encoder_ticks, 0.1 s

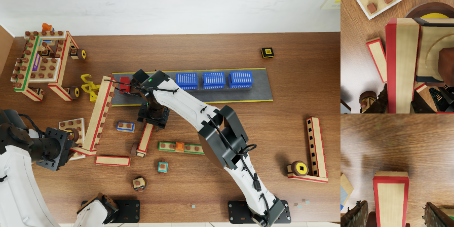R joints 43 141 121 -72 -21 56, 296 119 40, -27 22 -93, -24 -96 -16, 53. L joints 38 71 63 -78 17 -35, 187 337 176, 24 -18 -95, 92 -27 29, 15. Camera 60 36 785, 36 1 -93, 0 -100 -1
2542,3656,3428,1227,1812,2685,53,2483,2851,2764,1163,2241,1654,15

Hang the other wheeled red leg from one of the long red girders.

2550,3642,3400,1260,1807,2702,53,2483,2851,2764,1163,2241,1654,0
